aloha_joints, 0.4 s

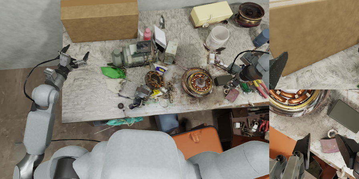R joints -87 -59 12 95 89 -17 -47, 424 -431 135, 6 6 -100, 74 -67 1, 42. L joints 77 -48 -50 -120 -45 32 12, 538 319 182, 92 -28 -26, -29 -96 0, 100. Camera 57 22 1093, 30 1 -95, 8 -100 2
[1.341, -0.831, -0.874, -2.098, -0.794, 0.561, 0.211, 1.00, -1.510, -1.037, 0.215, 1.667, 1.562, -0.289, -0.827, 0.41]

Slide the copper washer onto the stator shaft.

[1.341, -0.831, -0.874, -2.098, -0.794, 0.561, 0.211, 1.00, -1.756, -0.949, 0.278, 1.519, 1.402, -0.200, -0.791, 0.40]
